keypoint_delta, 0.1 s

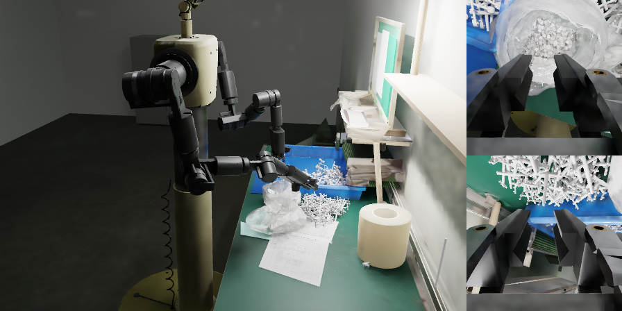R 325 736 1639, 64 57 52, -72 21 66, 22. L 200 718 1746, 8 100 2, 23 0 -97, 20. Base. Camera 869, 0 34 94, 100 0 0

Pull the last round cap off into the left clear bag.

done
